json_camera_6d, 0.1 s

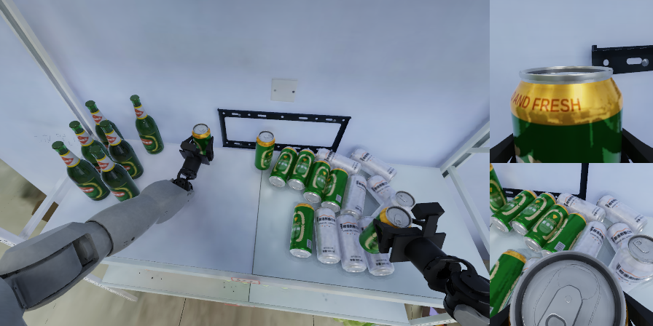R 350 143 578, -5 -37 93, 100 -6 4, 67. L -156 -96 905, 29 -88 37, 96 25 -15, 67. Base. Head 8 52. Camera 767, 0 -62 -79
{"right": {"position": [0.350, 0.143, 0.578], "rotation": [-0.038, -0.927, -0.372, 0.998, -0.056, 0.037], "gripper": 0.067}, "left": {"position": [-0.156, -0.096, 0.905], "rotation": [-0.035, -0.399, -0.916, 0.957, 0.250, -0.146], "gripper": 0.067}, "base": [0.000, 0.000, 0.000], "head": [0.140, 0.914]}

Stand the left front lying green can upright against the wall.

{"right": {"position": [0.350, 0.143, 0.578], "rotation": [-0.037, -0.928, -0.371, 0.998, -0.056, 0.038], "gripper": 0.026}, "left": {"position": [-0.155, -0.094, 0.906], "rotation": [-0.035, -0.399, -0.916, 0.957, 0.250, -0.146], "gripper": 0.026}, "base": [0.000, 0.000, 0.000], "head": [0.140, 0.915]}
